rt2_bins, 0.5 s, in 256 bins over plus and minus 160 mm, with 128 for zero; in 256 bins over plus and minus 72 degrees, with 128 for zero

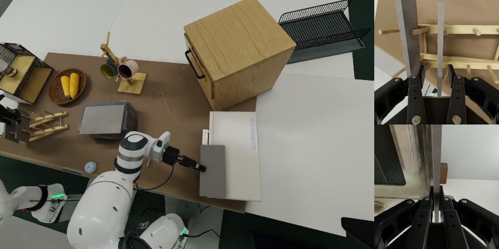R 313 -527 213, -19 -98 -2, 3 -3 100, 9. L 369 539 169, -16 23 -96, 48 -83 -28, 42. Camera 255 -583 921, 30 20 -93, 20 -97 -15

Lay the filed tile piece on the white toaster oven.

0 128 128 125 128 128 129 255 127 129 124 128 128 128 132
